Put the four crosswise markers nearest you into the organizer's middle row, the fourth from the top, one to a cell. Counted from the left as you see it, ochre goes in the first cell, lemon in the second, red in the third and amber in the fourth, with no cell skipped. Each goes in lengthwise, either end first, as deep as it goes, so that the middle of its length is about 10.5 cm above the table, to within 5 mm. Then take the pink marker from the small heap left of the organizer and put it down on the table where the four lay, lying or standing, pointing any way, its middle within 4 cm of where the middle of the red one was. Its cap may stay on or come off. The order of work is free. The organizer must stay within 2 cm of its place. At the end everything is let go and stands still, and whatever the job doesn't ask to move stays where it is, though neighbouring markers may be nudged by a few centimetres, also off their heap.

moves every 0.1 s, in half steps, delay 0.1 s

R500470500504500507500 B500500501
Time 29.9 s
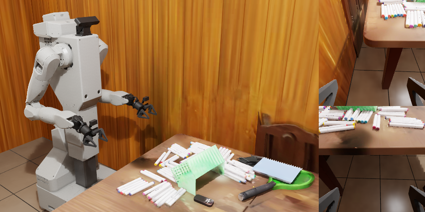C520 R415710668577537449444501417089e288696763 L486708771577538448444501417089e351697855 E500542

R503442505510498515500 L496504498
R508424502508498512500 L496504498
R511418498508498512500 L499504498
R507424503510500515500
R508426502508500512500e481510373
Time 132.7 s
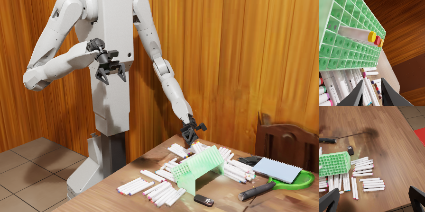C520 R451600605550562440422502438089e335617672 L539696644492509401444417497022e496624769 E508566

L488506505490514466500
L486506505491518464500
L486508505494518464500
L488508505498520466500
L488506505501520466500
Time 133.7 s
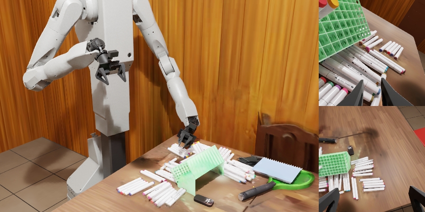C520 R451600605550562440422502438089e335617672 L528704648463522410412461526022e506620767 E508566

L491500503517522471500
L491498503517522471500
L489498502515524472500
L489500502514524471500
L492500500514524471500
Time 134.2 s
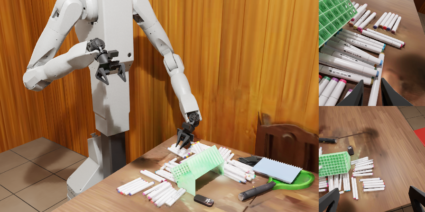C520 R451600605550562440422502438089e335617672 L524707649454546424411479541022e514616770 E508566

L490500501512524472500
L490502498512524472500
L490508498511524471500
L489514500511524471500
L492516497505514482500
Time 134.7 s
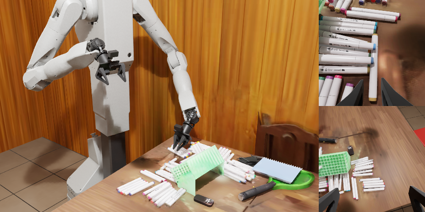C520 R451600605550562440422502438089e335617672 L520711651454567442419495558022e520612769 E508566

L497518494500506492500
L497520494500504497500
L496518496
L489510491499502499500
L490506490499502499500
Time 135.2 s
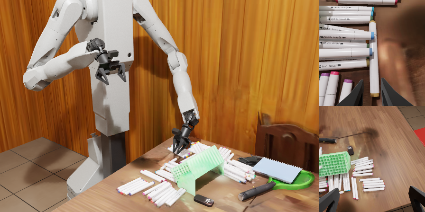C520 R451600605550562440422502438089e335617672 L520716652456572446422499562022e521612766 E508566

L493510496500504497500
L495506494
L496502493
L495502491
L495500494
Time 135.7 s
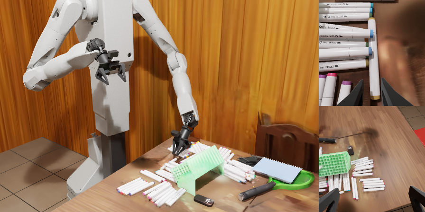C520 R451600605550562440422502438089e335617672 L520719651457573447422500563022e520613764 E508566

L493498496
L493494496
L493494496
L493496496
L496496496
L496496496
L499496499
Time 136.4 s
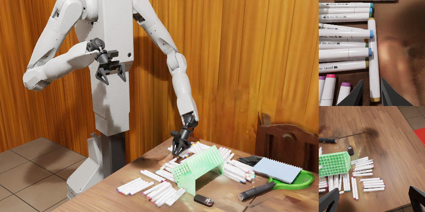C520 R451600605550562440422502438089e335617672 L520719651456573447423500563022e520613763 E508566

hold
hold
L501510504500496500500
L500520506500492500500
L500524506500490500500
L493516507
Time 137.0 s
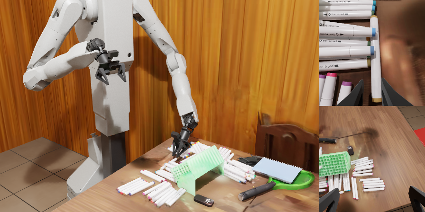C520 R451600605550562440422502438089e335617672 L520722651458573446421501561022e519614763 E508566

L496512504
L501510499
L503512497
L502506496
L502504496
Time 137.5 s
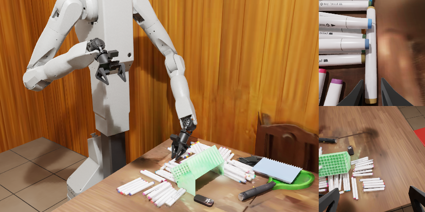C520 R451600605550562440422502438089e335617672 L519726652459573445420500560022e516615761 E508566

L503506497
L503506497
L500504497
hold
hold
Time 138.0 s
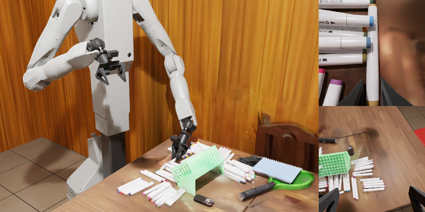C520 R451600605550562440422502438089e335617672 L519727652459572445420500560022e515616760 E508566

hold
L501496499
hold
L500498500500500500477
L500498500500500500477
L501496499500500500487
L500496500500500500488
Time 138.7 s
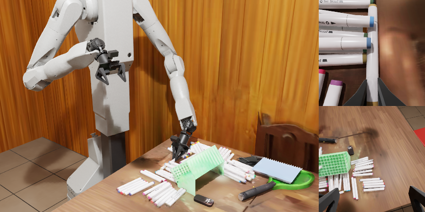C520 R451600605550562440422502438089e335617672 L519727652459572445420500560013e515616760 E508566

L500498500500500500488
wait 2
L488496508
L480496516
L477492519
L482494525
L491462522
L492428518501498501490
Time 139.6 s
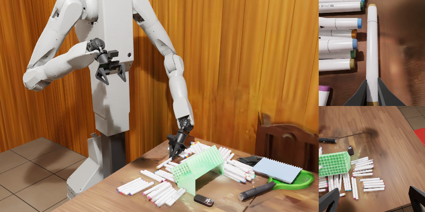C520 R451600605550562440422502438089e335617672 L514725654459572444420500560013e515616765 E508566

L502428526501486510490
L517446536504472516490
L520472545506466519490
L510488548506466521490
L501490540506466521490
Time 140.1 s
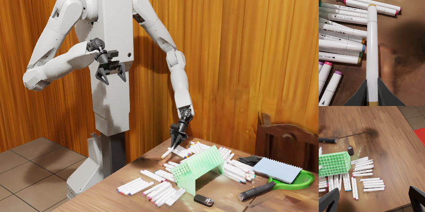C520 R451600605550562440422502438089e335617672 L517712657462569438412492546013e519612778 E508566

L499486531503468521490
L501480524503468521490
L508480523505468523490
L508476523505468523490
L503476521505468523490
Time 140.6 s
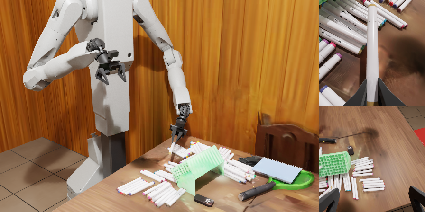C520 R451600605550562440422502438089e335617672 L519707663469563429406471515013e513612789 E508566

L498476518506468524490
L495476515506470524490
L498472510503470524490
L497470506505470526490
L494468503505470526490
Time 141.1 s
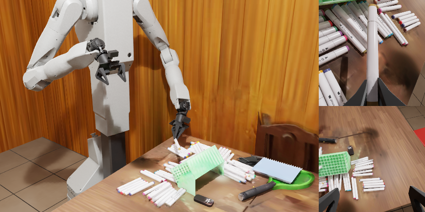C520 R451600605550562440422502438089e335617672 L522701666478561424413452486013e507613797 E508566

L493466498503472527490
L494464497503472527490
L497466497505472528490e450512511
L497462494503472530490e446514507
L496464493503472530490
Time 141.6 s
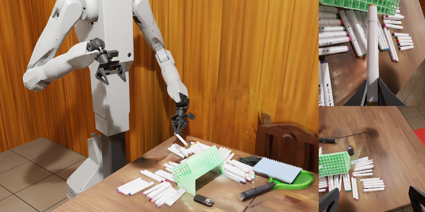C520 R451600605550562440422502438089e335617672 L524693665485560422434435463013e498615801 E508566

L496462490503474530490
L500460489502474531490
L505458487502476531490
L505460487503476533490
L506460486502478534490
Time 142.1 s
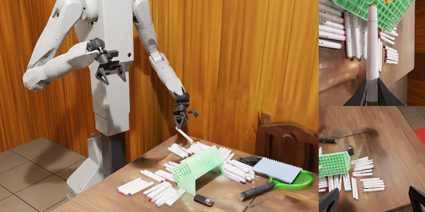C520 R451600605550562440422502438089e335617672 L526685663488560421464423447013e487619799 E508566

L508460485500478533490e478508485
L509462486500478533490e491504487
L517460489500480533490
L527462491500480533490
L522460485499480534490
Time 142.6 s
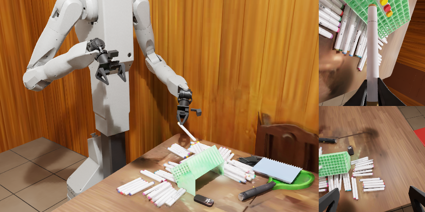C520 R451600605550562440422502438089e335617672 L530677662486558420500419441013e482621795 E508566

L516460482499480534490e501504480
L519462485499480534490e498504480
L532464490500480533490
L539466489500478533490
L533472480502478534490e476514448
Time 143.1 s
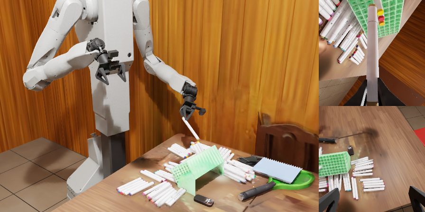C520 R451600605550562440422502438089e335617672 L535669659482554418534425444013e480624789 E508566

L533478480503478533490e468518434
L522496465499484523490
L511510459500494511490
L510520466503498506490
L515514478e493504454
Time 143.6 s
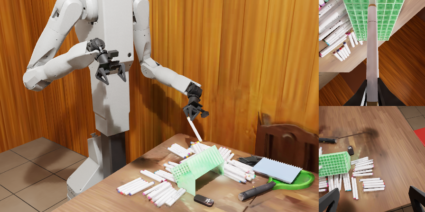C520 R451600605550562440422502437089e335617672 L540668653482552416555435448013e477627777 E508566

L512506486e484504460
L502506485
L498508486499504501490
L503510492
L507506493500502497490e498500480
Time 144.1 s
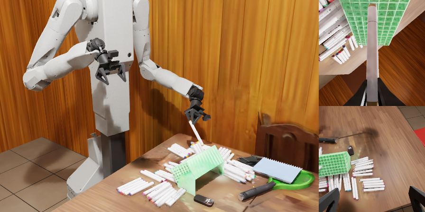C520 R451600605550562440422502437089e335617672 L542672649482552417556436447013e476628770 E508566

L506504492502502496490e495500477
L502504490500502497490
L503504492
L503502497
hold
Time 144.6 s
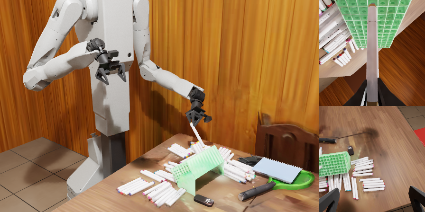C520 R451600605550562440422502437089e335617672 L543674648481553417554435446013e476628767 E508566

L500496500
L500496500
L500496500
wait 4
L501500499
L502502496501502499490
L503502494
L502500493499502499490
L504500496
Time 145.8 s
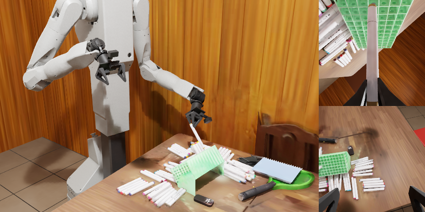C520 R451600605550562440422502437089e335617672 L543675647481553418553435446013e477628766 E508566

L503502497501502499490
hold
L503496500
L504496502
L503498503
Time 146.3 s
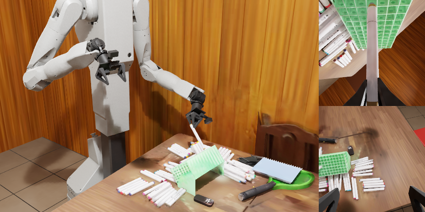C520 R451600605550562440422502437089e335617672 L543675646481554418552434445013e478628765 E508566

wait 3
L503500500
L504502499
L506504497501502499490
L507504496
L506504495
L504504496499502499490
hold
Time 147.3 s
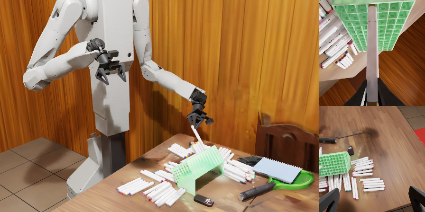C520 R451600605550562440422502437089e335617672 L545677646480554418551434444013e479628764 E508566

hold
L500496497
L500496497
L500496497
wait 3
L510514490501502499490
L521530481503502497490
L529540473504504496490
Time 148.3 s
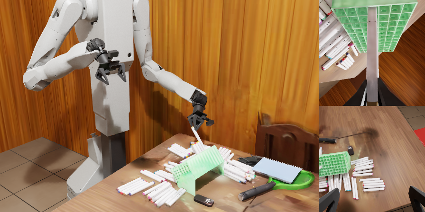C520 R451600605550562440422502437089e335617672 L546680645480555419549434443013e481627763 E508566

L529536473504506496490
L528532477504504499490
L519518485
L515514489501502499490
L512514489
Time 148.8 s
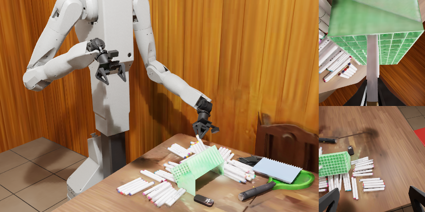C520 R451600605550562440422502437089e335617672 L552688639478557421546435440013e489626754 E508566

L512518492503502497490
L512510492
L510508493501502499490
L509508495
L509508495
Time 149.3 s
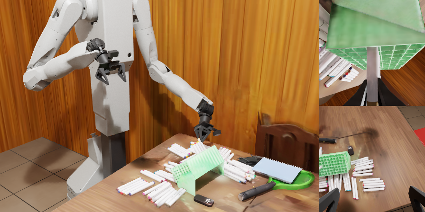C520 R451600605550562440422502437089e335617672 L554692637478559422544435439013e492625751 E508566

L509506492501502499490
L504504496
L503498497
hold
hold
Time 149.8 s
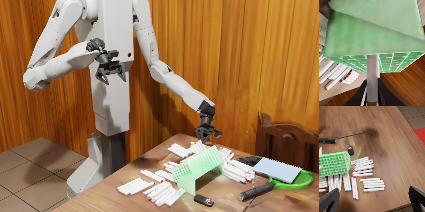C520 R451600605550562440422502437089e335617672 L555693636478559422543435438013e494624749 E508566

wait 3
L498500504500500500516
L498500504500500500516
L509482530497500497514
L518462554497500494500
L523470560492500480500
L531488551487496468500
